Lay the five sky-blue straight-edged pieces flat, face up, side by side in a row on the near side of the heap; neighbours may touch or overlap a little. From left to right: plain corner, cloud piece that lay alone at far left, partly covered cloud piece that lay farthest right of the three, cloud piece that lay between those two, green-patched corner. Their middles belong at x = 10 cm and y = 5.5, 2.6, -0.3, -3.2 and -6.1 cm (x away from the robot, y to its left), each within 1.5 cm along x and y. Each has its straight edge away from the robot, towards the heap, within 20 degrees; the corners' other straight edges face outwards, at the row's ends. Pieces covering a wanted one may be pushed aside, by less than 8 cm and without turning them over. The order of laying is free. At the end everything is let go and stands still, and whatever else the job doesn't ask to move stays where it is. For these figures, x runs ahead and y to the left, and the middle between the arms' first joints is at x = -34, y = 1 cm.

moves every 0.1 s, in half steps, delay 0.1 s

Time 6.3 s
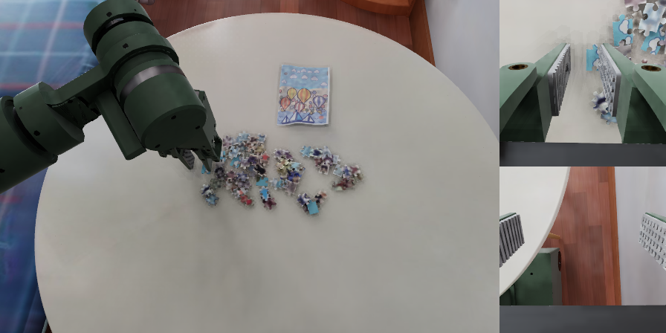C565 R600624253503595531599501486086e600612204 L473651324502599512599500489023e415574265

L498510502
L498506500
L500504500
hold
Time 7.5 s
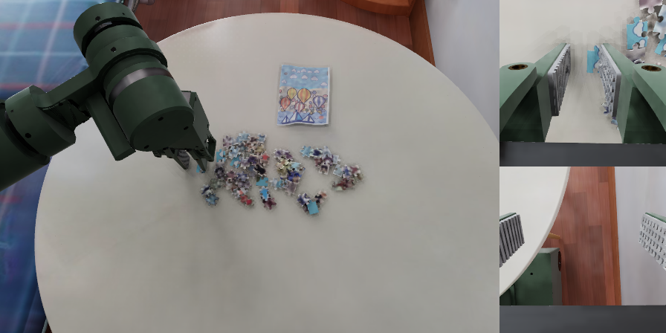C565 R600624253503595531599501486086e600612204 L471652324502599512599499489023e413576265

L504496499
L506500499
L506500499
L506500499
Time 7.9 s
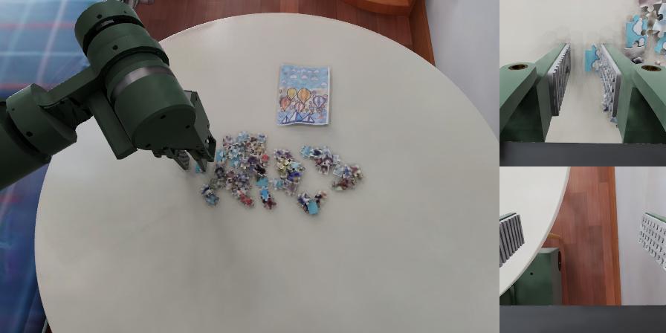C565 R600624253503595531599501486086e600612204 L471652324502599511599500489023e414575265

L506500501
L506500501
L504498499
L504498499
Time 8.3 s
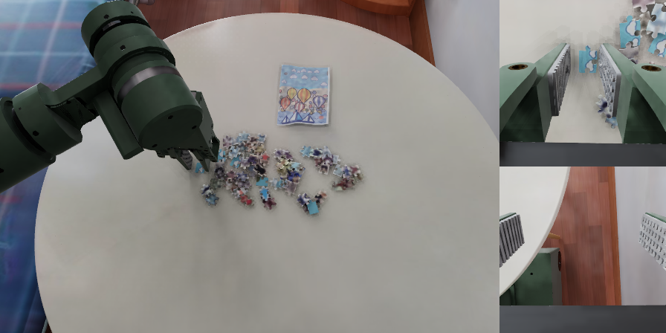C565 R600624253503595531599501486086e600612204 L472652324502599511599500489023e415574265

L504500499
L504500501
L502502500
L500504500
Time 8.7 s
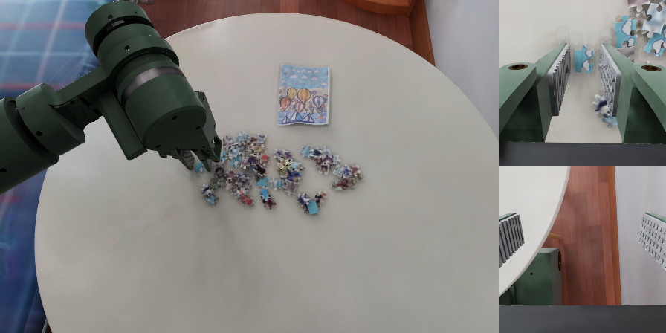C565 R600624253503595531599501486086e600612204 L473652324502599511599500489023e415574265

L500504500
L500504500
L500504500
L500504500
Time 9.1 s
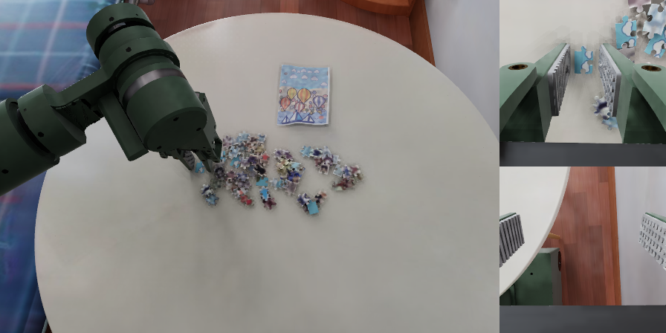C565 R600624253503595531599501486086e600612204 L473653324502599512599500489023e415574265

L500504500
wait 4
L500498500
L498494500500502500500
L498496500500502500491
L500500500500502500491
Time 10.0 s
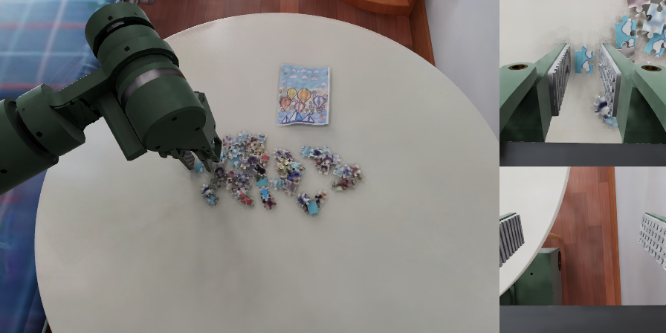C565 R600624253503595531599501486086e600612204 L473652324502599512599500488022e415574265

L500502500500500500493
L500502500
L500502500500500500496
L500504500
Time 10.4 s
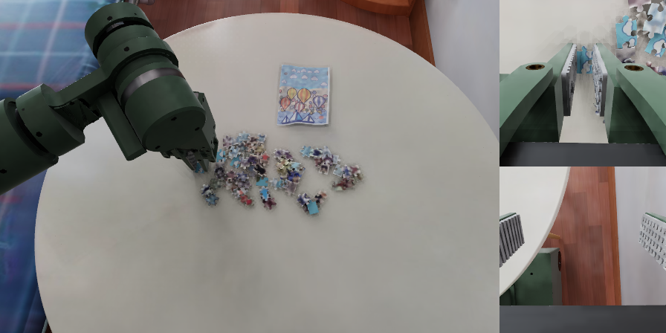C565 R600624253503595531599501486086e600612204 L473653324502599512599500488012e415574265

hold
hold
L500496498
L500492498
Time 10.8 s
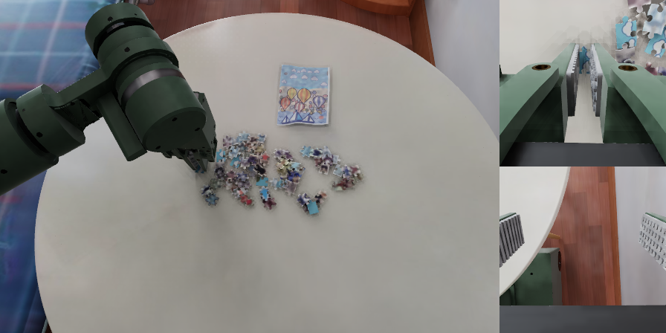C565 R600624253503595531599501486086e600612204 L473652324502599512599500488008e415574265

L500490500
L500488500
L499482496
L499476494
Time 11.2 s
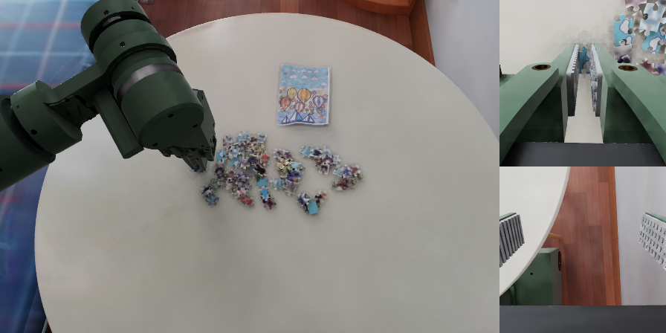C565 R600624253503595531599501486086e600612204 L473650323502599512599500488008e415574265

L500486498
hold
hold
hold
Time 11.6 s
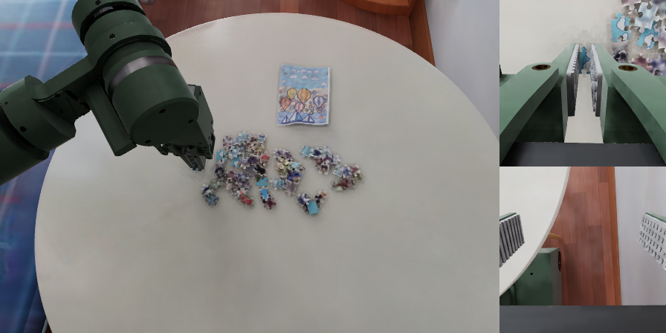C565 R600624253503595531599501486086e600612204 L473647323502599512599500488008e414574265

L502500498500504500500e498504500
L507500495500512500500e498504500
L512502488500522500500e498502500
L517502483500532502500e500502498
L520502477498540502500e504500499
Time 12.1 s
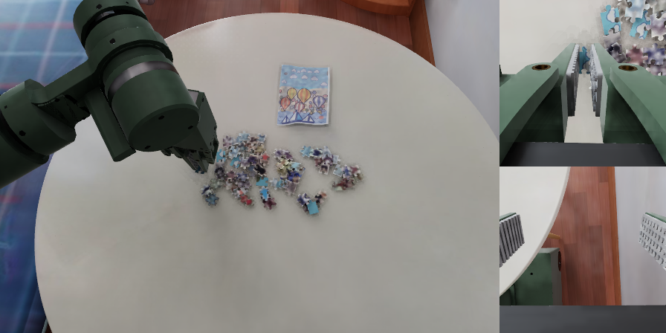C565 R600624253503595531599501486086e600612204 L475648321503599511597500475008e414574265

L525500472498546500500e502502498
L528502468500552502500e502502498
L531504465500558502500e504500499
L531502463498560500500e504500499
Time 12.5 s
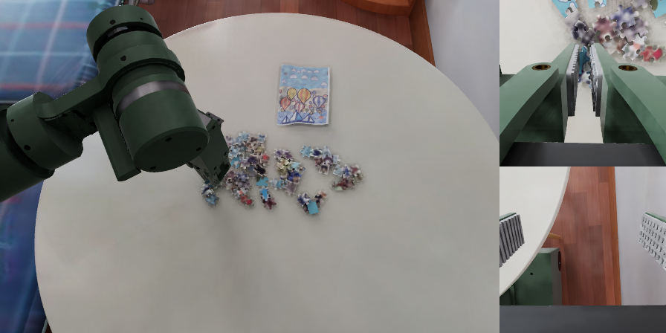C565 R600624253503595531599501486086e600612204 L480648314506599509580501441008e415574265

L529502461498562500500e505500497
L528502458500562500500e505500497
L528504458500560500500e505500497
L525504460500558500500e507498497
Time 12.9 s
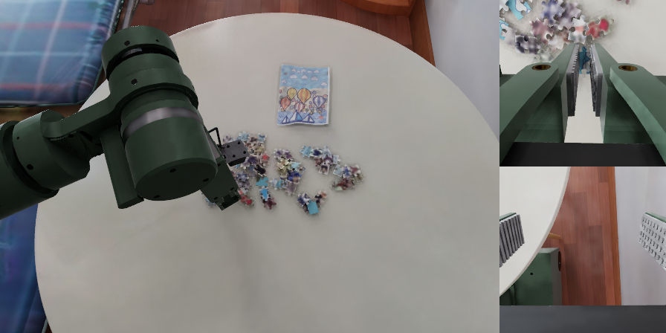C565 R600624253503595531599501486086e600612204 L487648305509600504543500410008e415575265

L521502461500554500500e505500497
L518504465498548500500e505500497
L516504466498542500500e504500499
L513502474500534498500e500502498
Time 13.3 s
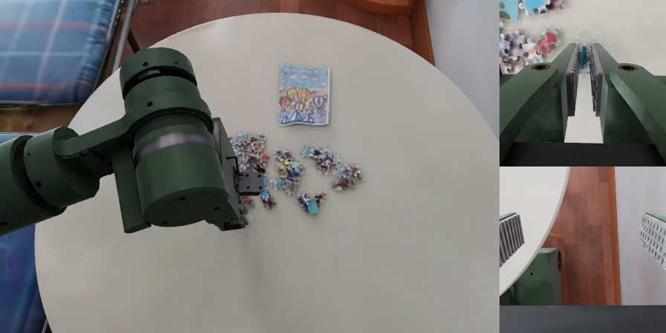C565 R600624253503595531599501486086e600612204 L491649297510600500505499400008e417574264

L509500481500526498500e498502500
L504502489500514500500e500500500
L503500496e500500500
hold
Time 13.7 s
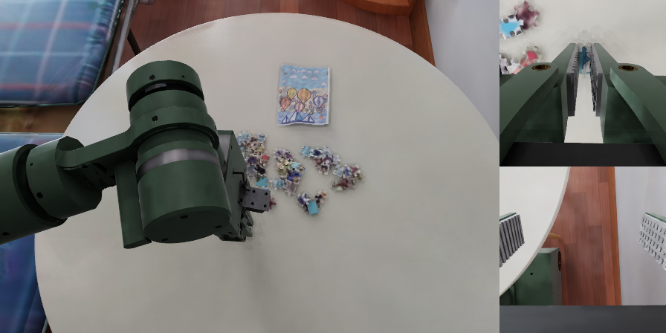C565 R600624253503595531599501486086e600612204 L492650294510599498490499401008e417575264

hold
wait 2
L500504500
L500508500
L500510500
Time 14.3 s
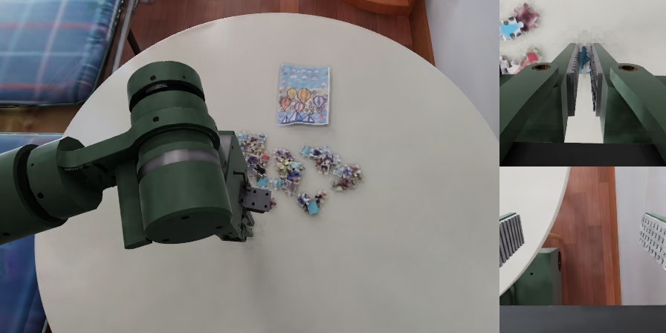C565 R600624253503595531599501486086e600612204 L493650294510599498489499401008e417575264

L500506500e514526476
L500506500e517530473
L503510492
L500504498
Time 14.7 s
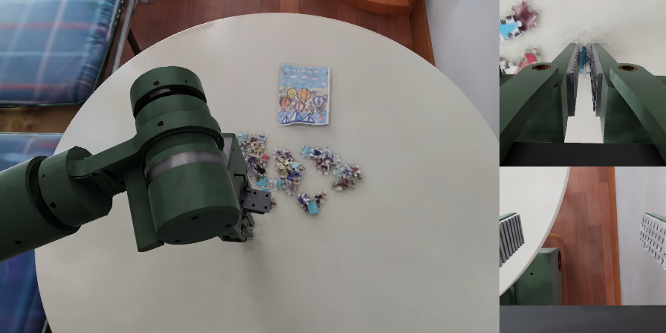C565 R600624253503595531599501486086e600612204 L493651294510599498489499401008e419578261

L500500500500500500515
L500500500500500500515
L500500500500500500512e508512487
L500498500e511512486
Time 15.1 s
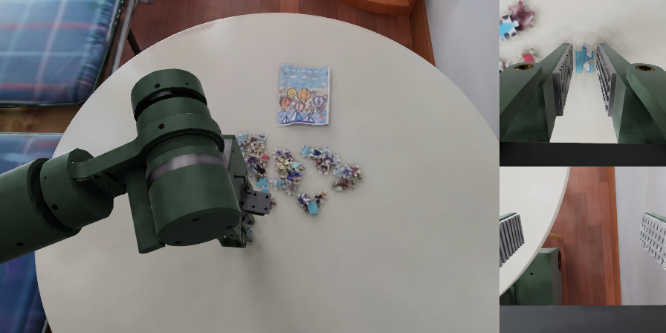C565 R600624253503595531599501486086e600612204 L493652294510599498489500401020e419579260

L503494496
L500490500
L498488502
L498484502
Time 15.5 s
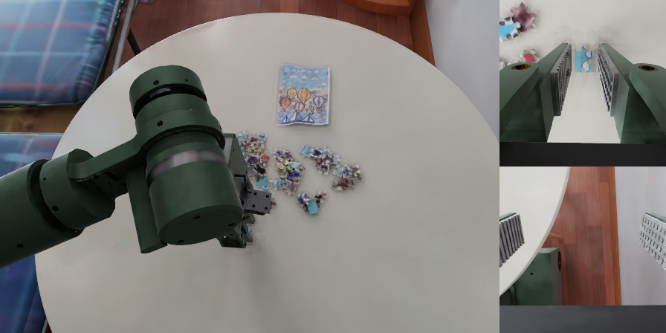C565 R600624253503595531599501486086e600612204 L493650293510599498489499401021e420579259

L500490502
hold
hold
hold
L500500502e503506494
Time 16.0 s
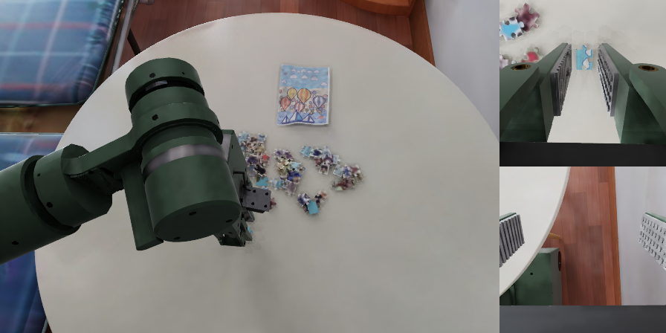C565 R600624253503595531599501486086e600612204 L493649294510599498489499401021e420579259

L501502506502492498500e503506492
L503502515504480499500e504510491
L504502523504472499500e508510487
L505502527507466497500e509514485
